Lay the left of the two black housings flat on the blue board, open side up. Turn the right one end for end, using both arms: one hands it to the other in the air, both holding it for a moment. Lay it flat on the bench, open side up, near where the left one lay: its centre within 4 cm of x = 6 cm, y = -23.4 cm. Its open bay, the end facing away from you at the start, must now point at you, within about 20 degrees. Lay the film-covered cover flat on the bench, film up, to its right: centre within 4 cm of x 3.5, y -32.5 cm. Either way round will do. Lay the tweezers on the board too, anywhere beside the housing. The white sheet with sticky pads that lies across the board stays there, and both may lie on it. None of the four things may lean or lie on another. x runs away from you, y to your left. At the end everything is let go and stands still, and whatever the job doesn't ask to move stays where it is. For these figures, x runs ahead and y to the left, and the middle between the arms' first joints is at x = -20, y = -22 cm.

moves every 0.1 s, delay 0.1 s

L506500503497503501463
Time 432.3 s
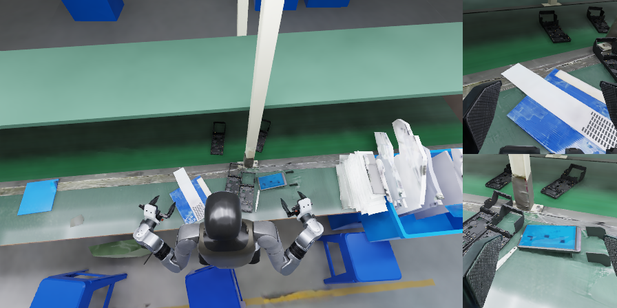C562 R564735325462529588592503538083e553737255 L426737320534526590594494466083e442743256

L511500505495505502463
L535503516485516509476
L554507525477525514494e451473515
L571516533473534520500e440465541
L580525534473537520500
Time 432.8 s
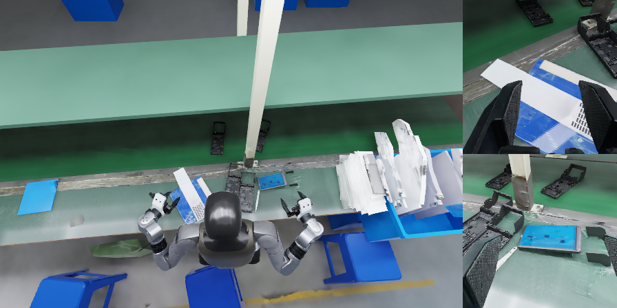C562 R564735325462529588592503538083e553737255 L435737325544543579588498452047e434739258

L580533534477537520500
L575541531478536522500
L570547530481535522500
L565549530485535523500
L560549534491535520500
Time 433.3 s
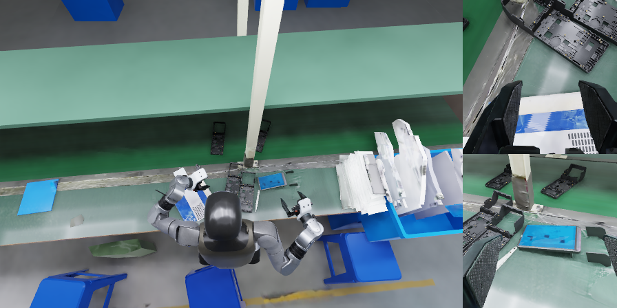C562 R564735325462529588592503538083e553737255 L471745343558575532546502411047e423724298

L555545540497535518500
L545537541501533514500
L536530541504529510500
L520518532504519506500
L508508523504511504500
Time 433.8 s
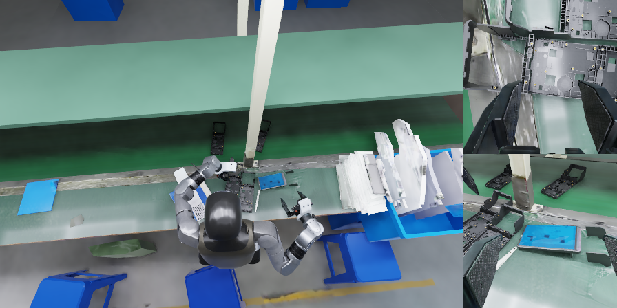C562 R564735325462529588592503538083e553737255 L499763358549587495490500400047e449719322

L498499514504504502500
L500494509504502501500
L500492507504501501500
L500492506503501501500
L500492506503501501500
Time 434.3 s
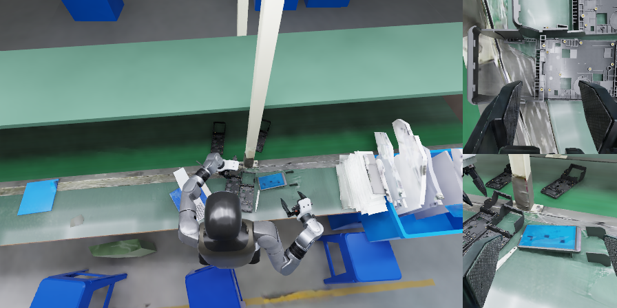C562 R564735325462529588592503538083e553737255 L500766361547588493485500401047e457718324

L501492506503501500500
L502494505503501500500
L502496503
L501497502
L501498501
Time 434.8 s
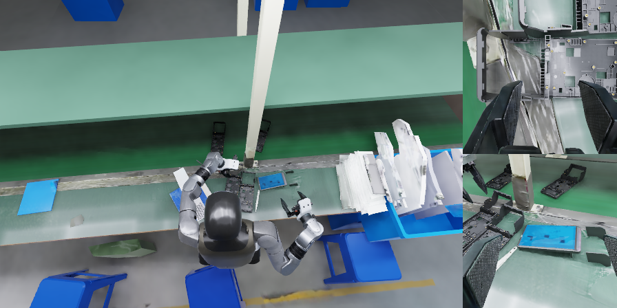C562 R564735325462529588592503538083e553737255 L500764363546589495484502401047e457717324

hold
hold
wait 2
L502503500500500500489
L503506501501500500489
L507517501502500500494
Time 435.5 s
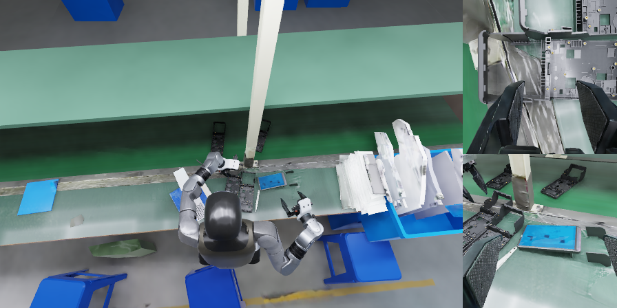C562 R564735325462529588592503538083e553737255 L500764363546589495483503401040e458717324

L510525502503500499500
L509528501
L505526501
L501520500
L499515500
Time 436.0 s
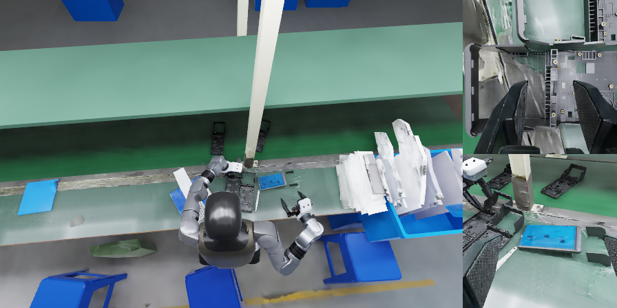C562 R564735325462529588592503538083e553737255 L505773363548588497483506402037e464720323

L498509500
L498506500
L498502501501500501463
L499502500501500501463
L499502500500500501477
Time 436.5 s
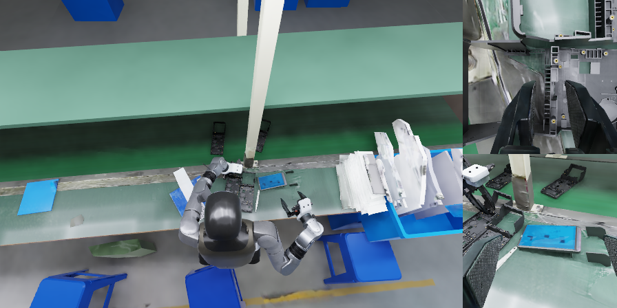C562 R564735325462529588592503538083e553737255 L505775363548588497483506402015e467720323

L497503500500500501494
L496501500500500501494
L498498499500500501494
L496486499
L496475499
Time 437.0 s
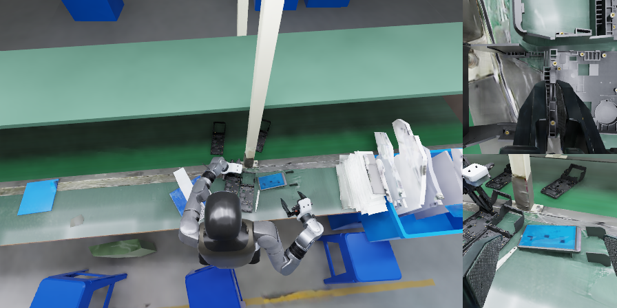C562 R564735325462529588592503538083e553737255 L504775364547588498484507402006e466720323

L498474499
L503479497
L504486499
L503491500
L504495499
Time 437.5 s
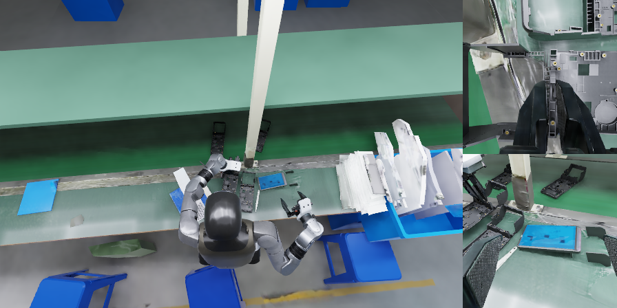C562 R564735325462529588592503538083e553737255 L502768364545590499483507402006e460719324

L503495500
L503496500
L502496500
L502497500
L502497500
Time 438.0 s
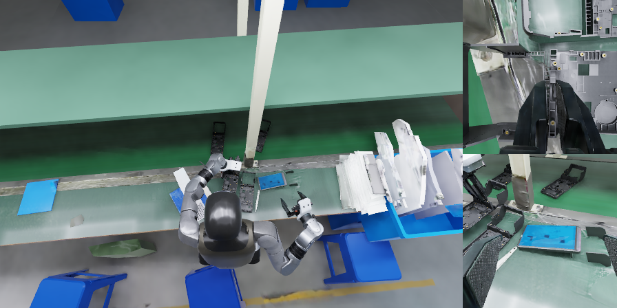C562 R564735325462529588592503538083e553737255 L502767364545589498483507402006e460718324

L502498500
hold
hold
hold
hold
hold
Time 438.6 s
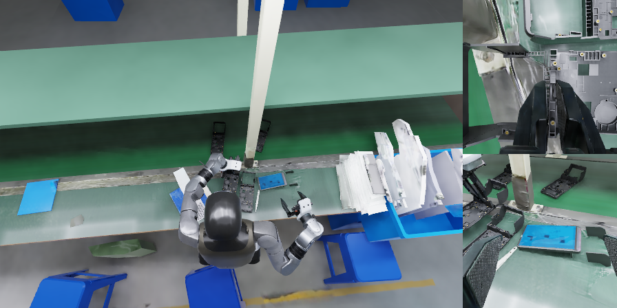C562 R564735325462529588592503538083e553737255 L503767364546589498483507402006e459718324

hold
R500500500500500500460 L496500498
R499500500500500500460 L491500497
R494505499496501498470 L471500492500499500494
R488509498493502497489 L453501488499497500494
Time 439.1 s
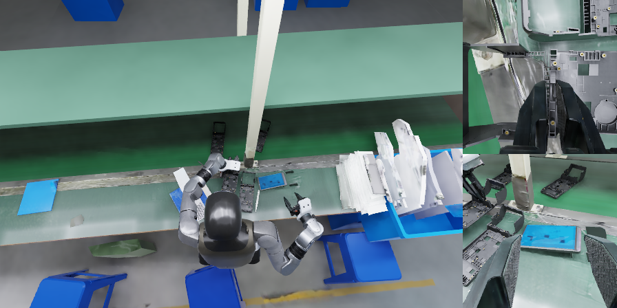C562 R564735325462529588592503538047e552737255 L500767363546589498483507402006e456719323

R478517496488504495500 L439499482500497499494
R472522496485505494500 L440497478500499498494
R468526497483506493500 L439496477501499498494
R469526498483506494500e521451470 L441495476501499498494
R468527499483505495500 L440495475
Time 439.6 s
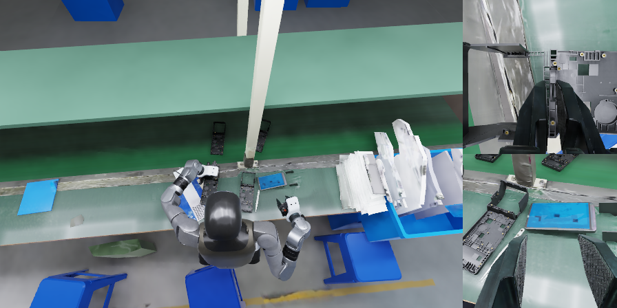C562 R556743324474550583595501530040e552733251 L471768355545589500490505401006e433720313

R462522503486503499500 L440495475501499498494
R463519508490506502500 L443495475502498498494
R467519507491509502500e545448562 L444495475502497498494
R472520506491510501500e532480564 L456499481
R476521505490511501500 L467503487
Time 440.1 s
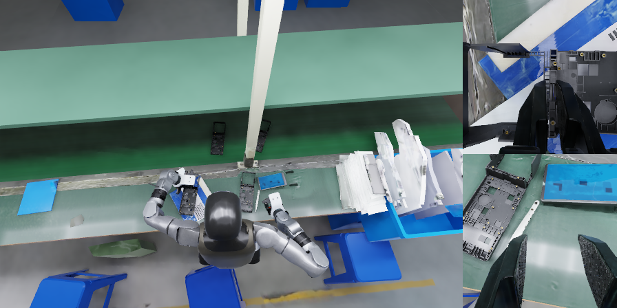C562 R543755325483570569596497527040e573703258 L446768343546589501493504400006e420717298

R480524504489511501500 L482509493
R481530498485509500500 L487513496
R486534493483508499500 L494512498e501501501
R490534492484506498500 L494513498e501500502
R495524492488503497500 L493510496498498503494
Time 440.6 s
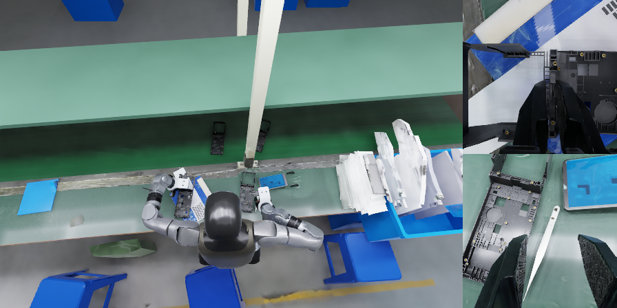C562 R534763331490577563599501514040e576714278 L441771341548588502492507401006e419718296

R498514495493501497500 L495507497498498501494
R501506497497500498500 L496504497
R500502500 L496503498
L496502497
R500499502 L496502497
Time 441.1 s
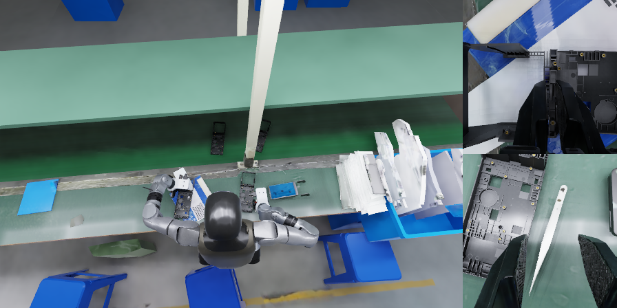C562 R533768329493582556599500512040e575720281 L440773340547588501492506400006e420718296

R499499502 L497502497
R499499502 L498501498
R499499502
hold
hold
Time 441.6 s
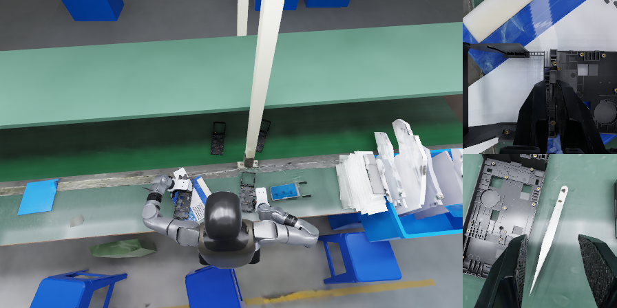C562 R533768329493582556599500512040e575720281 L439773340547588501493505400006e419717296

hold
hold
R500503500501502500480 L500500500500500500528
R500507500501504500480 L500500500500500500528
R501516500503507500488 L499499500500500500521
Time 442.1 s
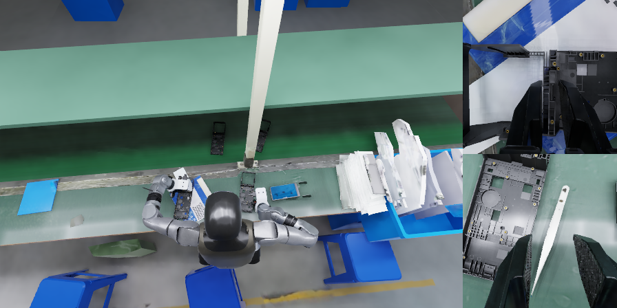C562 R532768329493582556599501511027e574721280 L439773340547588501493505400020e419717296

R502524500504510500500 L499498500500500500505
R502526501504508499500 L494487501
R502524503504505499500 L490476501500500498500
R502517502503501499500 L486465502501500496500
R501512501 L485460503501499495500
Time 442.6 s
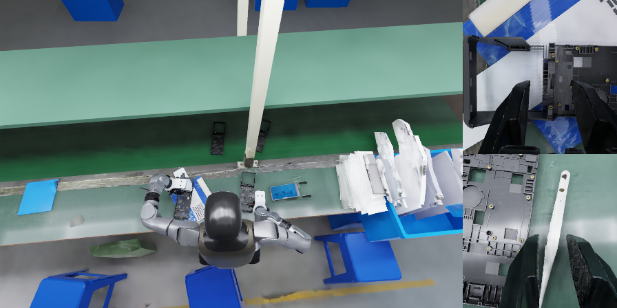C562 R532778329500580560600500500021e570729276 L437768340548588501493504400033e419715295

R500505500 L488466500500491491500
R499503499 L493473498499484487500
R500503498 L496477494499473479540
R500503497 L499475495501467474540
R500503497499500499479 L500474498504467475535
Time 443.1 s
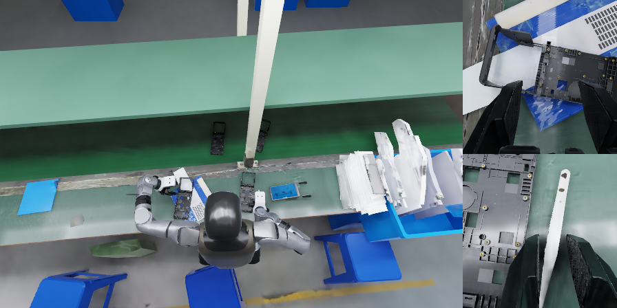C562 R533780330500578562600500500021e569731275 L431757337560579511517500402056e416709290

R500503497499500499479 L503474504507472478517
R502499497498500499490 L503480507507482486507
R502496497498500499491 L503486507506491492500
R502481498498500499491 L501492506505497497500
R500466500 L499496503
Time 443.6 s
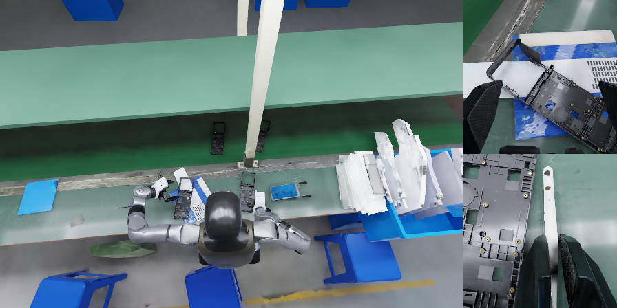C562 R533779329500579561600499500009e569730276 L432751336570563534547496412081e415702281

R498463502500499501491 L498498502
R496470502 L498499501
R497483502 L498499501
R498490502 L498499501
R499494502 L498499501
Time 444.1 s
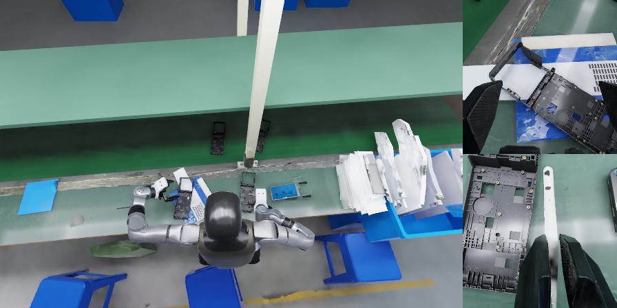C562 R533769329500580559600499501009e572726279 L432750336570562536547497412081e415702281

R499495503
R499496503
R499496503
R499497502
R500498501
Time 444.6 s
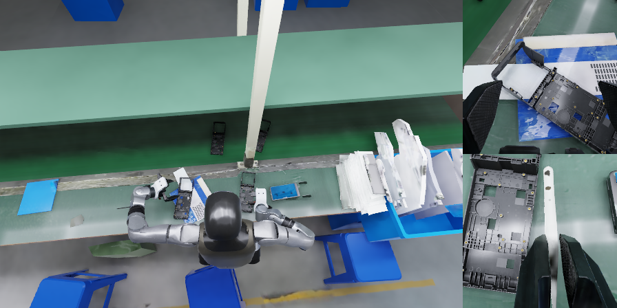C562 R533768329500580560600500501009e572725279 L432750336570562536548498412081e415702281

hold
hold
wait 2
R495499501499499500491
R490497503499497500491
R469495508497490500491
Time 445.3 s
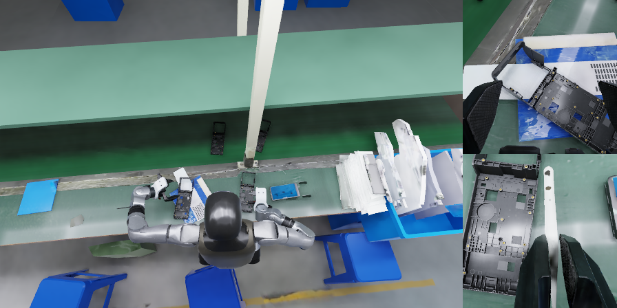C562 R532767330500579561600500501009e571726281 L432750336570562536548498412081e415702281

R453494510495484500491
R437500509493479499491
R434509504492477496491
R431515500494476496491
R433517499496475496491
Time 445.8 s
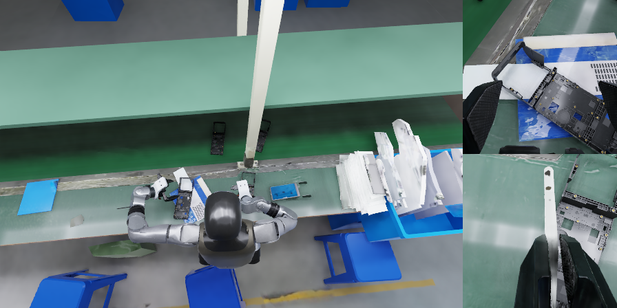C562 R507763337482580557596502527009e558735300 L432750336570562536548498412081e415702281

R432516496499475496491
R431514495501475497491
R431511491503476499491
R433508489504477500491
R446510490504481500491
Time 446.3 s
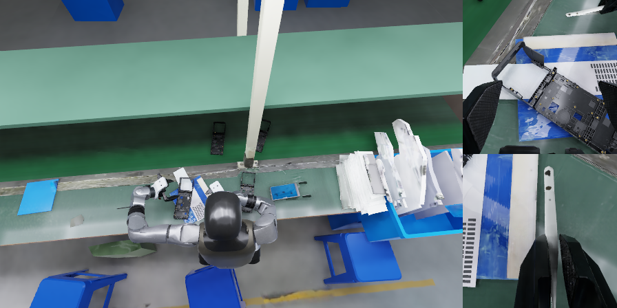C562 R476768334464581546580501560009e537738312 L432750336570562536548498412081e415702281

R459514491504486500491
R479519496503492500491
R487519498502496500491
R495516501
R496513500
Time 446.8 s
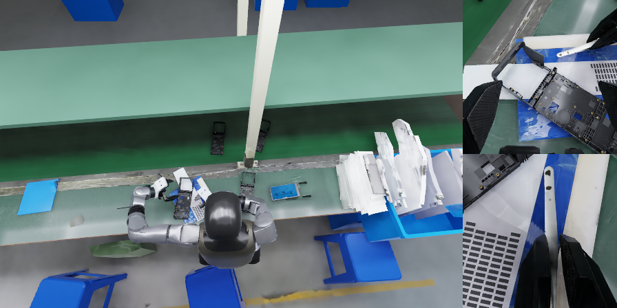C562 R464775332457580543570500571009e528738313 L432750336570562536548498412081e415702281

R496507499
R496503499
R495500499
R496500499
R496500499
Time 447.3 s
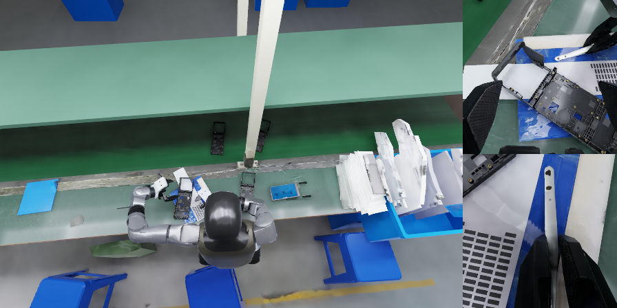C562 R464778332457579543571499571009e528738312 L432750336570562536548498412081e415702281

R497499498
R497499498
R498499498
hold
hold
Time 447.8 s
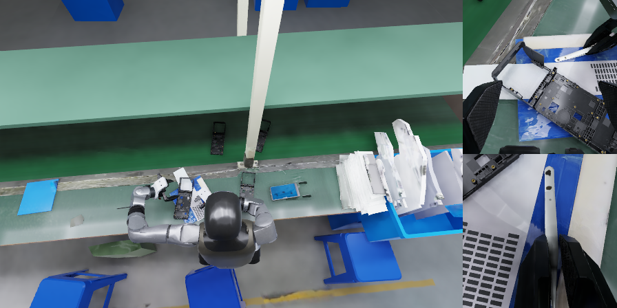C562 R463778332457579543570499571009e527738312 L432750336570562536548498412081e415702281

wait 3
R499500500500499501514
R499499501500499501508
R499499501500500501506
R501499502
R503490501501501501500
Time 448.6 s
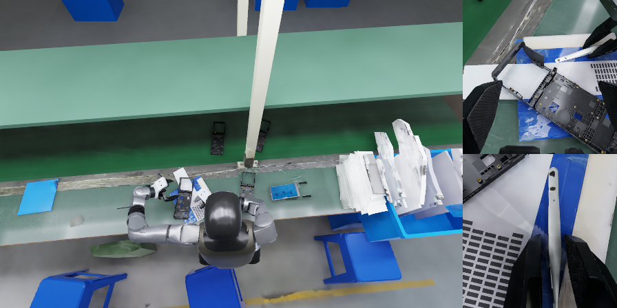C562 R462778331456579542569500572018e527738312 L432750336570562536548498412081e415702281

R503482499502500502500
R504471496503500503500
R505466494503500504500
R515474501503506504500
R525484508502512504500
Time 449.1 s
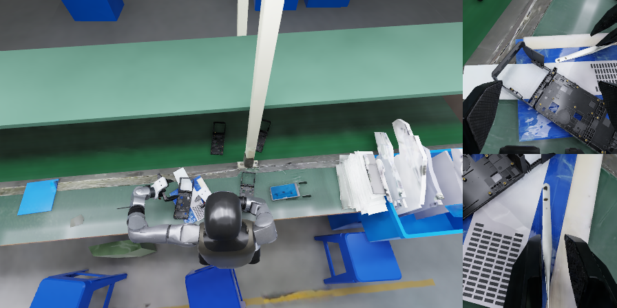C562 R464769331454576547570498572018e530738312 L432750336570562536548498412081e415702281

R543494518502522504540
R555497525504528505540
R565499526505533504540
R568497527507535504532
R569497522506535504520
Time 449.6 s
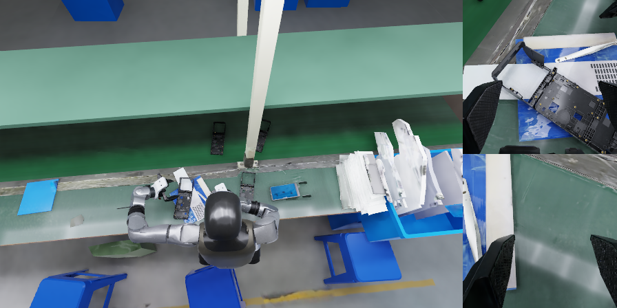C562 R487769338472573563591499542067e543742304 L432750336570562536548498412081e415702281

R573497521507535503508e526505462
R567497516506532502500e519504464
R562496514506529500500
R542495510505519500500
R526497505503511500500
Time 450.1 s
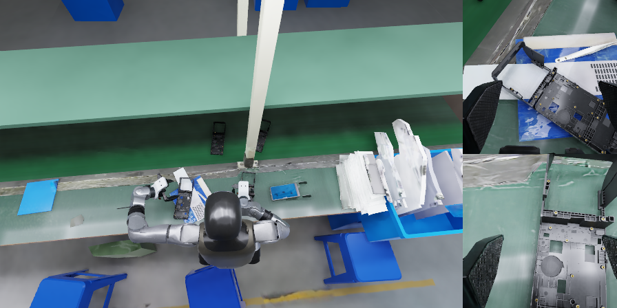C562 R515770344503568573600499496081e553743290 L432750336570562536548498412081e415702281

R511498502502505500500
R506499500
R502500499
hold
hold
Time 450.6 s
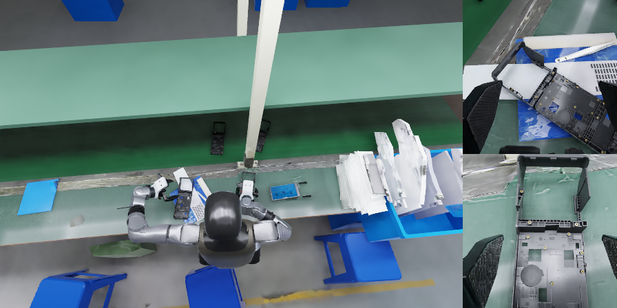C562 R519769346508566574599499489081e555743289 L432750336570562536548498412081e415702281

hold
hold
hold
hold
R501503500
R501506500
